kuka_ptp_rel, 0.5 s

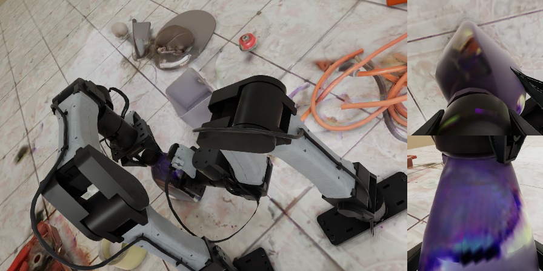R joints 51 109 26 75 4 0, 280 171 106, 67 73 -12, 74 -67 0, 67. L joints 5 98 94 -86 -1 2, 302 196 180, -1 1 -100, 6 -100 -1, 49. Camera -225 -83 708, 67 18 -72, -29 -83 -48

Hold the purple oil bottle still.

R: GRIP(52.5)
L: PTP_REL {A1 0.00, A2 0.23, A3 0.24, A4 -0.22, A5 0.15, A6 10.35}
L: GRIP(34.5)
